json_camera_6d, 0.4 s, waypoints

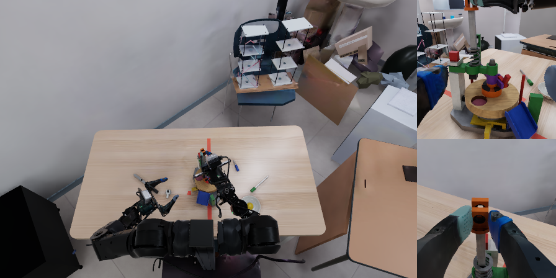R -19 60 1063, -42 -71 57, 91 -37 21, 16. L -156 204 1052, 81 -58 11, 56 70 -44, 83. Camera 1224, -2 -52 -86
{"right": {"position": [-0.019, 0.060, 1.063], "rotation": [-0.063, -0.604, -0.794, 0.905, -0.370, 0.209], "gripper": 0.016}, "left": {"position": [-0.156, 0.204, 1.052], "rotation": [-0.181, -0.419, -0.890, 0.562, 0.698, -0.443], "gripper": 0.083}}

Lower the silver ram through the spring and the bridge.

{"right": {"position": [-0.018, 0.057, 1.060], "rotation": [-0.063, -0.591, -0.804, 0.907, -0.370, 0.202], "gripper": 0.000}, "left": {"position": [-0.156, 0.203, 1.052], "rotation": [-0.180, -0.419, -0.890, 0.562, 0.699, -0.443], "gripper": 0.083}}
